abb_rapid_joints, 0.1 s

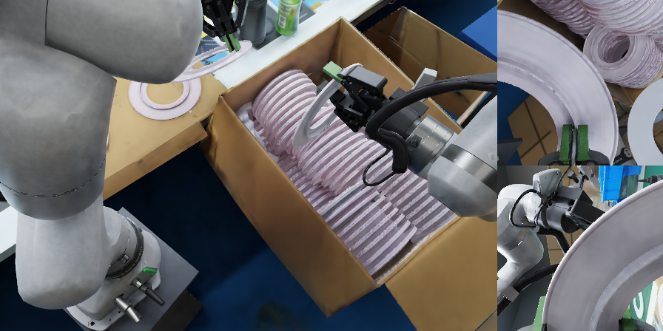R joints 7 9 20 -134 114 110 -55, 454 146 313, 8 100 1, 0 1 -100, 49. L joints -40 20 70 -117 -43 88 17, 464 374 235, -17 -61 -77, 56 -70 44, 7. Camera 35 -7 863, 33 26 -91, 62 -78 0
T_ROB_R: MoveAbsJ [6.8,9.2,19.8,-133.6,114.2,110.5,-55.4], vmax, fine, tool0;
T_ROB_R: g_MoveTo 49.4;
T_ROB_L: MoveAbsJ [-40.2,19.7,69.7,-116.7,-42.9,87.8,16.8], vmax, fine, tool0;
T_ROB_L: g_MoveTo 6.9;

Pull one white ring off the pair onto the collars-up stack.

T_ROB_R: MoveAbsJ [6.8,9.2,19.8,-133.6,114.2,110.5,-55.3], vmax, fine, tool0;
T_ROB_R: g_MoveTo 9.7;
T_ROB_L: MoveAbsJ [-47.0,12.7,73.9,-124.8,-36.3,101.3,18.2], vmax, fine, tool0;
T_ROB_L: g_MoveTo 0.2;
